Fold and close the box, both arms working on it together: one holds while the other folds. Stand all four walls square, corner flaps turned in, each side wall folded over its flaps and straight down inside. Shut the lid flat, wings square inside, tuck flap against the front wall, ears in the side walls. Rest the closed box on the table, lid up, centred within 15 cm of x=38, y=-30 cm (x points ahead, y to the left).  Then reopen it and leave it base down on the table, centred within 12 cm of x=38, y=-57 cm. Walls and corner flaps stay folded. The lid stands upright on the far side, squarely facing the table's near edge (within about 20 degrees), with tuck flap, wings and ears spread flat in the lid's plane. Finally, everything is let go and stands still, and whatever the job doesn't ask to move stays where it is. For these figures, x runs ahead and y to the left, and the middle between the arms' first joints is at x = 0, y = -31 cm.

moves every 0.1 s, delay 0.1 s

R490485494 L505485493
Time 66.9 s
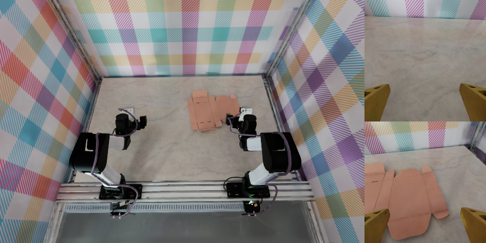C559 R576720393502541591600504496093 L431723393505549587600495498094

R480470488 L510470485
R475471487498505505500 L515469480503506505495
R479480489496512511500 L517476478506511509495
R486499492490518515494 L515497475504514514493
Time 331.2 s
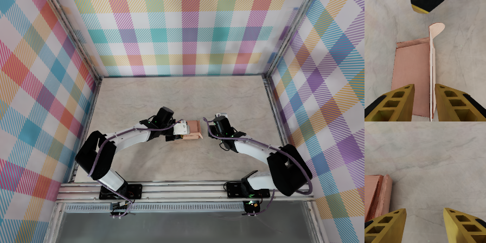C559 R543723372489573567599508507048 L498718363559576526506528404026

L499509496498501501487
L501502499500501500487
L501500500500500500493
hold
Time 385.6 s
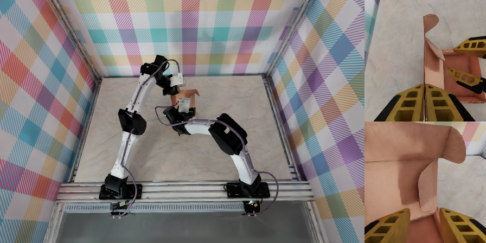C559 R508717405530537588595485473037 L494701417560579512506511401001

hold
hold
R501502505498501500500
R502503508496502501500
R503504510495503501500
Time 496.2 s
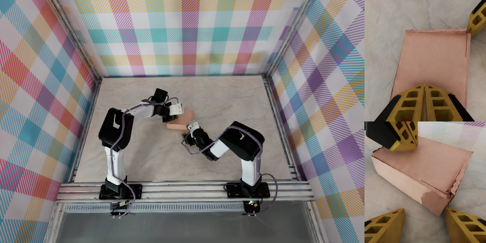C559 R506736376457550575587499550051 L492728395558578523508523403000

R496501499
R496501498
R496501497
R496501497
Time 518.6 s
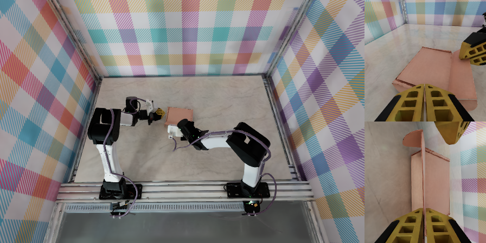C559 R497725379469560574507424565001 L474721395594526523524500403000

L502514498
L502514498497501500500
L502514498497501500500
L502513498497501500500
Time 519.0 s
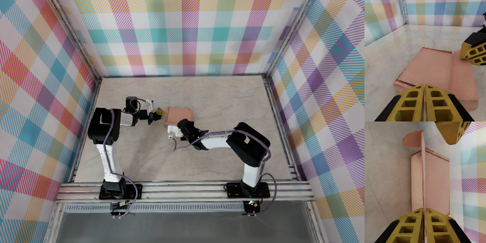C559 R497725379469560574507424565001 L474721395594525523524500403000

L502509499
L502504499
hold
hold
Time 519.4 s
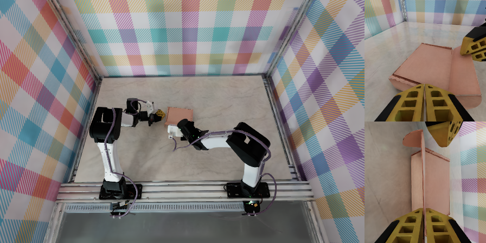C559 R497725379469560574507424565001 L474724395594526522524498403000

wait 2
L501501499
L501502497
L502503496
L502505494
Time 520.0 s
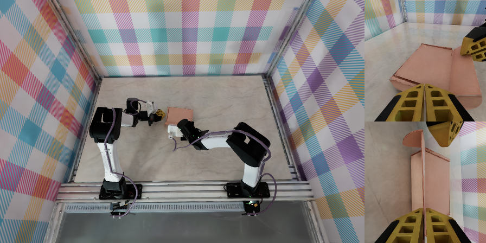C559 R497725379469560574507424565001 L474724395594526522524499403000

L503505495
L503505497
L504504498
L503504498
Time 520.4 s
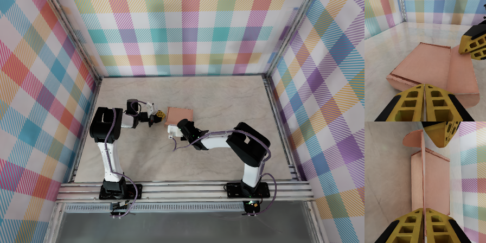C559 R497725379469560574507424565001 L474725394594525522523498403000

L503504498
L503505498
L503505498
L503505498
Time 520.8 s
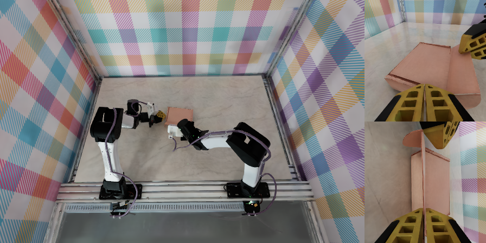C559 R497725379469560574507424565001 L475726394594525522523499403000

L503505498
L503505499
L503506499
L502505499
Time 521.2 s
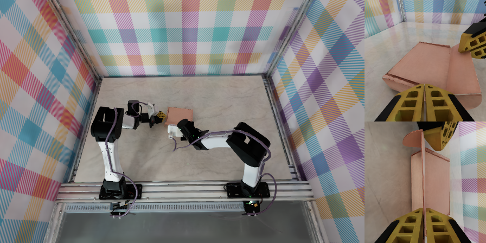C559 R497725379469560574507424565001 L475727394594525522523499403000

L502505499
L502506499
L502506499
L502506499
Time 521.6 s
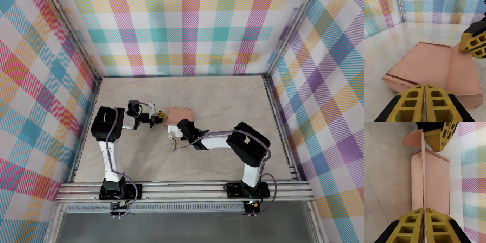C559 R497725379470560574507424565001 L475727394594524522523499403000

L501506498
L501506498
L502506498
L501506498
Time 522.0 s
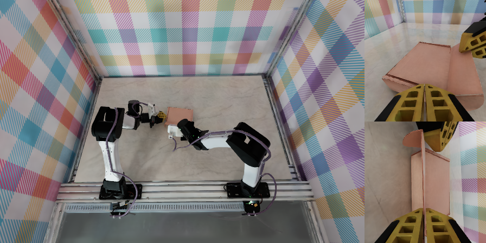C559 R497725379470560574507424565001 L476727394595524522523500403000

L501505499
L501505499
L500500500500500500500
hold
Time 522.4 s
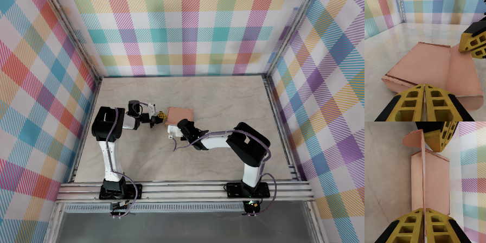C559 R497725379470560574507424565001 L476727394595524522522500403000

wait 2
R500498500 L500502500
R500497500 L500503500
R500494500499500501500 L500503500
R500491500 L500503500
R500490501498500501500 L499503500
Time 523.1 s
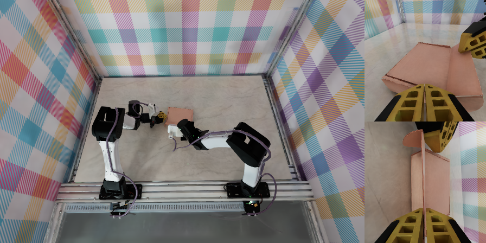C559 R498725379470561574507424565001 L476727393595524521522500402000

R499488502 L498503500
R498487502497500501500 L498503501
R497487502497499501500 L498503501
R497486502497499501500 L498503501
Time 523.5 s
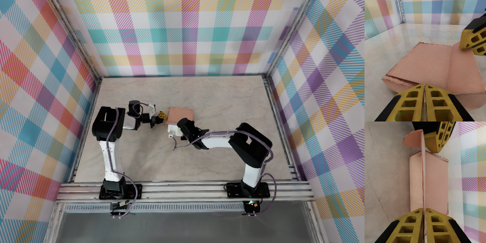C559 R498724379471562573508425566001 L476727393595524521522500402000

R497486503497499502500 L498503501
R497487503497499502500 L498503501
R497486503497498502500 L498503501
R498485504497498502500 L498503501
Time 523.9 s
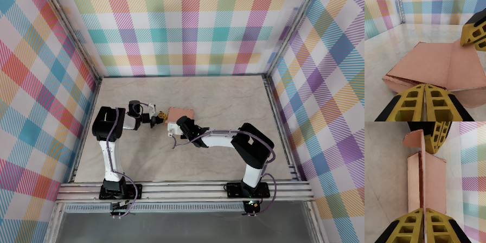C559 R498721379471564571508427568001 L476727393595523521522501402000

R498485504498498502500 L499503500
R498485504497498502500 L499502500
R497485505497499502500 L499503501
R497486505497499502500 L498503501
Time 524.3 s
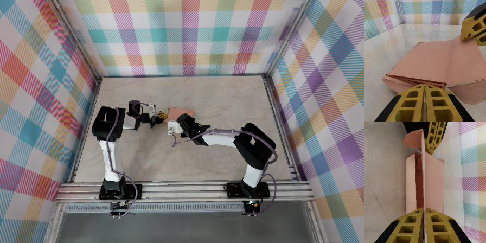C559 R498719380471566570508429570001 L476727393595523521522501402000

R498485505497499502500 L498503501
R498483506496499503500 L498503501
R498483506497499503500 L499503500
R498485505498499503500 L499502500
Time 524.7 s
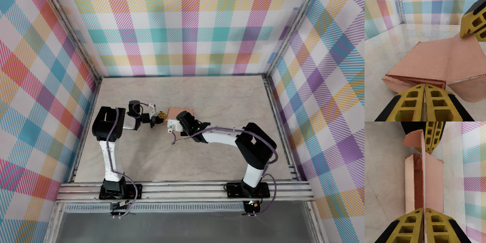C559 R498717380471568567508432573001 L476727393595523521522501402000

R498488504 L499502500
R498490503 L499503500
R497490503 L499503500
R497490503 L499503500
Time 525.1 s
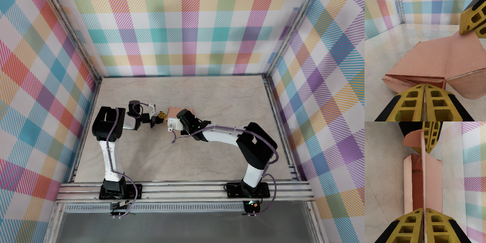C559 R498717381470569566508432573001 L476727393595523521522501402000

R497490503 L499502500
R498490503 L499503500
R497492502 L499502500
R497495501 L499503500
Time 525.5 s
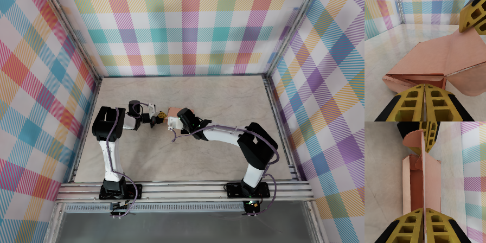C559 R498715381470569566509433574001 L476727393595523521522501402000

R496497501 L499502500
R497498500 L499502500
R497498500 L499503500
R497498500 L499503500
R497498501 L499502500
R497498501 L500502500
R497498501 L500502500
R497498501 L500502500
R498498501 L499502500
R498498501 L499502500
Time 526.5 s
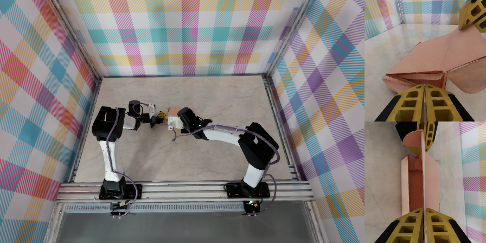C559 R498715381470569566509433574001 L476727393595523521522501402000

R498498501 L499503500
R498498501 L499502500
R499498501 L499502500
R499499501 L499503500
R499499501 L500502500
R499498501 L500502500
R500491505497500501500 L500502500
R500484510493500502500 L499503500
R500479513488500502500 L499503500
